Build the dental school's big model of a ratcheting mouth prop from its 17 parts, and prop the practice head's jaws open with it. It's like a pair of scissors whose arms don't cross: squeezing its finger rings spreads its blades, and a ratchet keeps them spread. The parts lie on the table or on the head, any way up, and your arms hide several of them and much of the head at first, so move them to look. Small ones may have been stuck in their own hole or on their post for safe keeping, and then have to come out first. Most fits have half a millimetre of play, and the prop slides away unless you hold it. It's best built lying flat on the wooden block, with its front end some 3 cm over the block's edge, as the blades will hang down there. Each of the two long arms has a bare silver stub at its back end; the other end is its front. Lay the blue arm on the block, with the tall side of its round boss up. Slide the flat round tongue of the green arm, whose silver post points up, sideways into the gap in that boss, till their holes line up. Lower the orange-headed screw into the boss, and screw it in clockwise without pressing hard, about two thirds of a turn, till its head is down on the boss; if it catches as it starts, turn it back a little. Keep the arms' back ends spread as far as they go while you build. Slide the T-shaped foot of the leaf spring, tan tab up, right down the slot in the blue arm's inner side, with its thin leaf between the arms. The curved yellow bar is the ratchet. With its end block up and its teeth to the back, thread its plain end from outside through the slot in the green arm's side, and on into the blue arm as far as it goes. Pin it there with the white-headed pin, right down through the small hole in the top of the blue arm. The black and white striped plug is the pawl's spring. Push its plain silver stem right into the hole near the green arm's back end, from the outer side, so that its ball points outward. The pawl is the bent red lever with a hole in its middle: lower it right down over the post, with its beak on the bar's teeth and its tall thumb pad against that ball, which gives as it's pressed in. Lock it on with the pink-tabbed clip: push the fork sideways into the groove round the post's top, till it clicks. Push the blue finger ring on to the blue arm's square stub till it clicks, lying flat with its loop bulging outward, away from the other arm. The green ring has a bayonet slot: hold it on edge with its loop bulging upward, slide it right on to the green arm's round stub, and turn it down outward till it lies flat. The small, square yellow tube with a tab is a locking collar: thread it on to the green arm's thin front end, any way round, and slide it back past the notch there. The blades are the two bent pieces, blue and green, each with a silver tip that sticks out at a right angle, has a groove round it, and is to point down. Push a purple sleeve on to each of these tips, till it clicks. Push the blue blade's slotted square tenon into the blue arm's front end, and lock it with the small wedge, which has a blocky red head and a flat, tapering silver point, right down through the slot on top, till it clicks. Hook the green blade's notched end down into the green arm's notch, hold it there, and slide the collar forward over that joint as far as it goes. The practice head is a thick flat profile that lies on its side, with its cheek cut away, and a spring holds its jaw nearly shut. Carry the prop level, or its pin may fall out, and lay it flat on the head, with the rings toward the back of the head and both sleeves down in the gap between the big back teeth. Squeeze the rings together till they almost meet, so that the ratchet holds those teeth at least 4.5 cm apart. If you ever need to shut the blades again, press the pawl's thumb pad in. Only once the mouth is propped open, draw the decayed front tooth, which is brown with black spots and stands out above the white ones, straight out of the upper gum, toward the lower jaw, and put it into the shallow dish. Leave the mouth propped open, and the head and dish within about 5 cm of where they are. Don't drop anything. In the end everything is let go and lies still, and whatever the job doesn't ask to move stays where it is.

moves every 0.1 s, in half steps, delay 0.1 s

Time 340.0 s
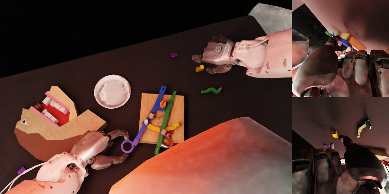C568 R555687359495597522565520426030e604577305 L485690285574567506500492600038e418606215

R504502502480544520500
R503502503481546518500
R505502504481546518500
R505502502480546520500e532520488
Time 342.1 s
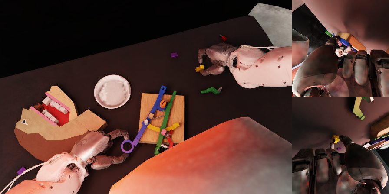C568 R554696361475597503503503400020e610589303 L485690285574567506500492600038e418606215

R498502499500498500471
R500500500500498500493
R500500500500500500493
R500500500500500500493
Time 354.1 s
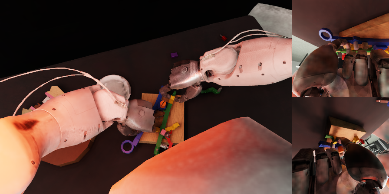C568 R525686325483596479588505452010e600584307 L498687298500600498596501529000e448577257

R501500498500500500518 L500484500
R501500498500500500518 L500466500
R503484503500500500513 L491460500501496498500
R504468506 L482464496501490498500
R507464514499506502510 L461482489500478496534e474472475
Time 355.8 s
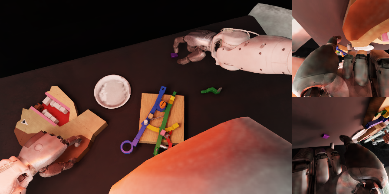C568 R532688372454588495512500401032e601599305 L442681278530594515508482598032e415577208

R506516540494526504500 L407506469500444485500
R503508521497512503500 L407508469501444483500
R500504504 L408510469499446482500
L408518469499448484500
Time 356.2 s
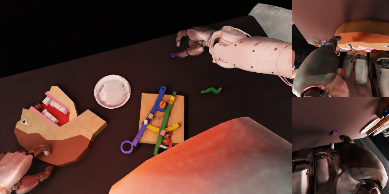C568 R533690378451587498501498400032e598603304 L422683272532590528465484592032e413583191

L408524469499446484500
L417530471499450484500
L422530473499454487500
L440524477500466489500
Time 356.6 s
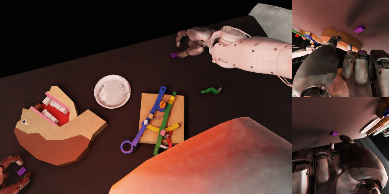C568 R533690378451587497501498400032e597603304 L403689266530587540432490572032e413588184

L455520482500474491500
L479510493500486496500
L496502498
hold
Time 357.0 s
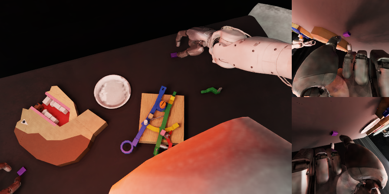C568 R533690377451587497501498400032e597603304 L398691264529586543424493564032e413589185

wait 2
R496510498 L503510503
R493522497 L504522506
R491522496500502500500 L506522505499502502500
R490522498 L506522505
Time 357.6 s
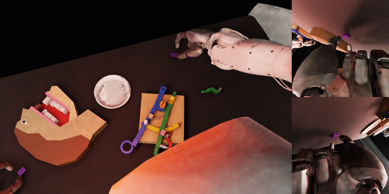C568 R532693377451587497501497400032e595606304 L399695264528586543424493564032e413590189

R491526500 L506524507
R492520499 L505520504
R495512498 L503514503
R496510500 L503510503
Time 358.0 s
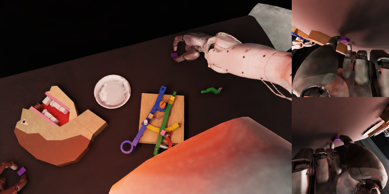C568 R531697377451587498500498400032e592609303 L399699265528586543424493564032e413592193

R497506501500500500466 L502506501500500500467e501510492
R498502499500500500466 L500504500500500500467e501508487
R500488500500500500489 L499504497498498499491
R500476500500500500489 L501504498498498499491
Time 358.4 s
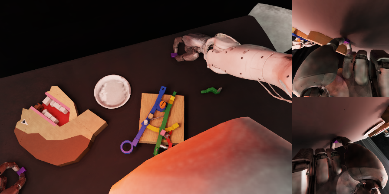C568 R530697377451587497500497400014e592609303 L399699266528586543424492564012e413594193

R503482503502500501489 L499504497498500499491
R501486503 L500502496
R500482500 L500502496
R501478503 L499504497
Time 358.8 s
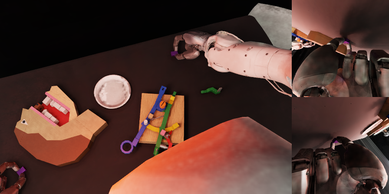C568 R530693377451587498501498400014e595606304 L399699266528586543424492564012e413594193

R501482503 L501504498
R502488501 Le501506487
R502494501 L502496496e501502478
L501492494
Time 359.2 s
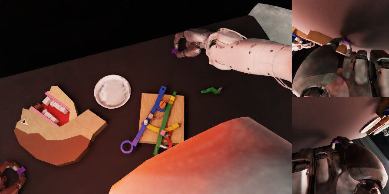C568 R530691377450587498500498400014e596604304 L400699266528586543424493564012e413594191

L498488499
L499488502
L500490500
L500490500
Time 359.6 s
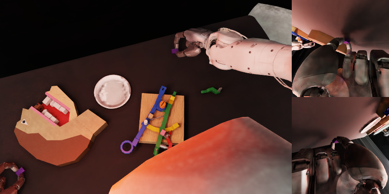C568 R531691377451587498500498400014e596604304 L399697266528586543424493564012e413593188

L500490500
L500492500
L500492500
L499492502
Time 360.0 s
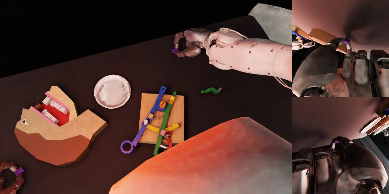C568 R531691377451587498500498400014e596604304 L399695266528586543424493564012e413592186

L497492501
L500492500
L500492500
L500492500
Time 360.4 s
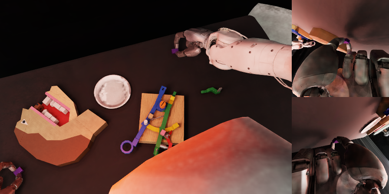C568 R531691377451587498500498400014e596604304 L399693266528586543424493564012e413592184

L500492500
L500492500
L500494500
hold
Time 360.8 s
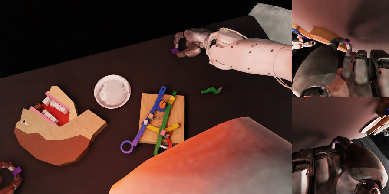C568 R531691377451587498500498400014e596603304 L399692266528586543424493564012e414592183

hold
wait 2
R505500502504498491490
R511500505509494484490
R516498507514490478490
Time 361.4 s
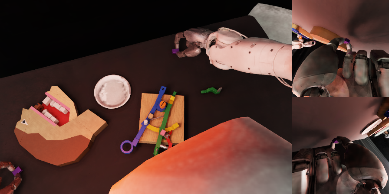C568 R532691377459591501504503400014e596601305 L399692266528586543424493564012e414592182

R522498510520488472490
R526496514525486465490
R531496514527484460490
R531496514527484460490
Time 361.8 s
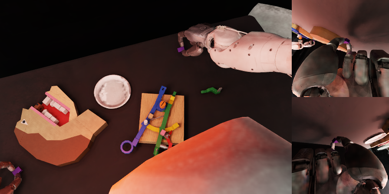C568 R538691380481597513516516403014e595596306 L399692266528586543424493564012e414592182

R531496514527484460490
R529498513527484460490
R528498515527484460490
R529498513528484458490e488492503
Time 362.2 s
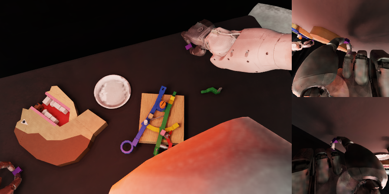C568 R545691383508594533534528410014e591592308 L399692266528586543424493564012e414592182

R529498513528484458490e488496501
R532498512527484460490
R532498512527482460490
R531500514525482459490
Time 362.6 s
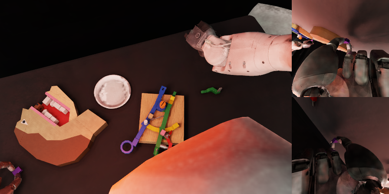C568 R553691386531578554555532423014e588591308 L399692266528586543424493564012e414592182

R529500513525484459490
R529498513527484460490
R528500511526484461490e544544491
R529502509520490470490
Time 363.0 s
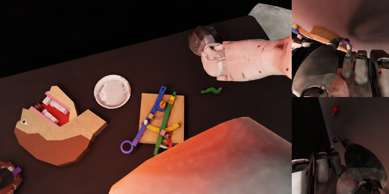C568 R558690389543554573573526437014e586594308 L399692266528586543424493564012e414592182

R529504509515494476490
R514516504509494484490
R508528501506498492490
R503518499
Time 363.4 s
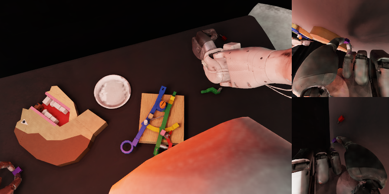C568 R562693390546542578579522442014e591601306 L399692266528586543424493564012e414592182

R501508498
hold
hold
hold
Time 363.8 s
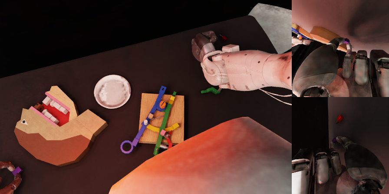C568 R563694390546541578578522442014e590604305 L399692266528586543424493564012e414592182

hold
R501508498
R501518498
R498516499
R498510499
R500506500497500501514
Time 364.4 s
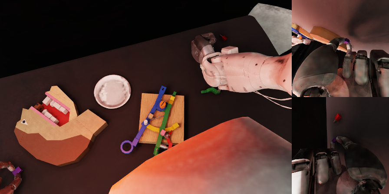C568 R563697390546541578579522442014e590606305 L399692266528586543424493564012e414592182

R500502500497500501513
R499502497500500500510
hold
hold
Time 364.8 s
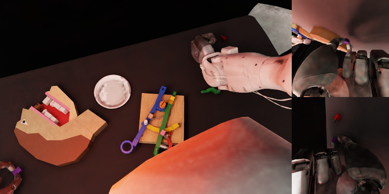C568 R562697390546542578578522442021e590605305 L399692266528586543424493564012e414592182

hold
R500482500
R500466500499500502500
R503464503499508513506
R504472502496514523506
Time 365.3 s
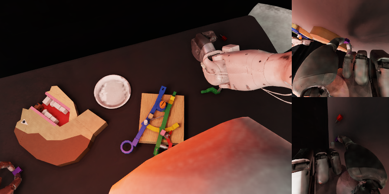C568 R562692390546545577576524440023e593602305 L399692266528586543424493564012e414592182

R504476502494520532500
R504476502493524541500
R504482500492526542500
R507488499491526544500
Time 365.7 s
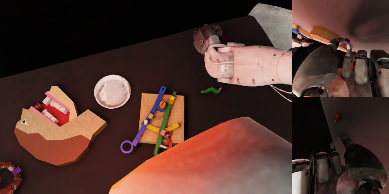C568 R562687390542564565552541426026e602603303 L399692266528586543424493564012e414592182

R507494499490526546500
R506496501492528547500
R504496500493528545500e532534477
R505500498491528544500
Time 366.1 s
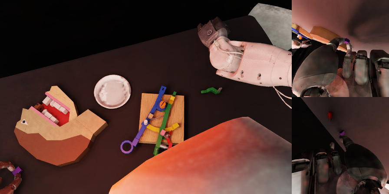C568 R562686390531578554524549416026e608606300 L399692266528586543424493564012e414592182

R505500498490526546500
R505502498490526546500
R504504500491528544500
R503508499491528544500e512532479
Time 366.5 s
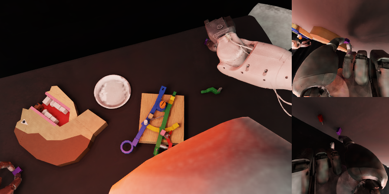C568 R562685390511589544490545411026e612612296 L399692266528586543424493564012e414592182

R503508497491526544500
R503508497493526545500
R504508500492528547500
R504508500490526546500
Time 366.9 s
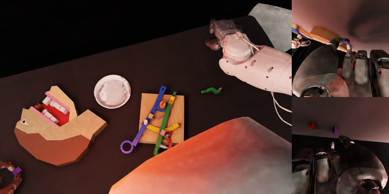C568 R563686390487592538458530414026e614616293 L399692266528586543424493564012e414592182

R503506499493524541500
R503508499492522536500
R501506498494516528500
R501504498495512520500
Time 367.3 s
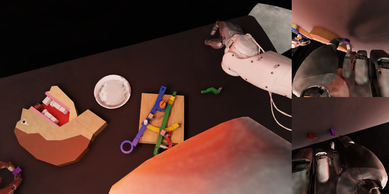C568 R563687390469588537439511421026e614619291 L399692266528586543424493564012e414592182

R501502498498506510500
hold
hold
hold
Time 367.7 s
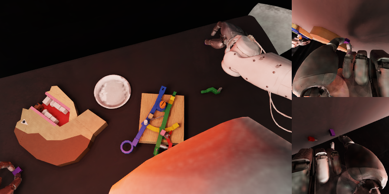C568 R563688390466587536438508422026e614620290 L399692266528586543424493564012e414592182

R499504502498492495500
R498508504496486489500
R496510505493480486500
R496512505490476482500
R496512505490474482500
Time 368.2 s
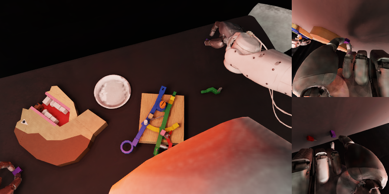C568 R563690390471592527450510414026e612618292 L399692266528586543424493564012e414592182

R496512505490474482500
R496514505492478483500
R495516506493480486500
R494518504497488492500
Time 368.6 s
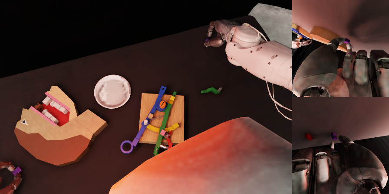C568 R562693391478596517467509406026e609617295 L399692266528586543424493564012e414592182

R495518502
R497518501
R498512499
R498506499498498499472
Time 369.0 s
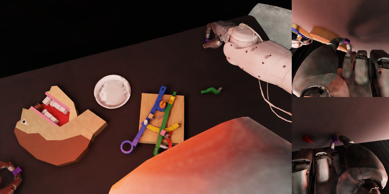C568 R561696392479596517468509406017e605618296 L399692266528586543424493564012e414592182

R500502500498498499472
R500500500500500500495
hold
hold
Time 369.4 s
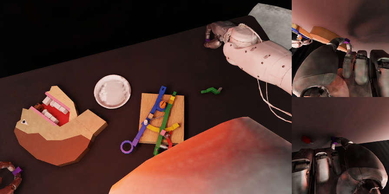C568 R561696392478596516469509405006e605618296 L399692266528586543424493564012e414592182

hold
R500488500
R500476500
R502482501
R502484501
